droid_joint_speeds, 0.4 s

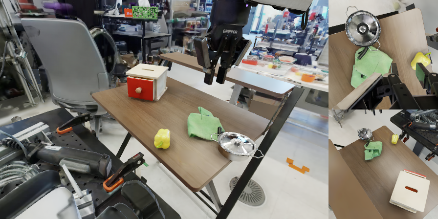R joints -4 15 -15 -118 3 129 -91, 541 -180 218, -6 0 -100, -95 32 6, 34. Camera 184 -369 355, 62 60 -51, 72 -70 4

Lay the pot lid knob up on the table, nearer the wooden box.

[-0.26, 0.50, 0.13, 0.35, 0.13, 0.24, -0.58, 0.62]
